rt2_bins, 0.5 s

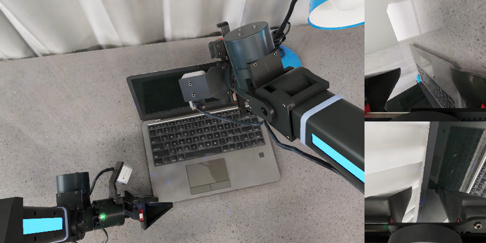R 518 -95 202, 65 12 -75, -74 -13 -66, 46. L 281 76 54, 1 -92 -40, 25 39 -89, 82. Camera 246 34 752, 29 -6 -96, -19 -98 0

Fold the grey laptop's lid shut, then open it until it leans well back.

0 166 128 115 130 114 127 118 128 128 128 128 128 128 0
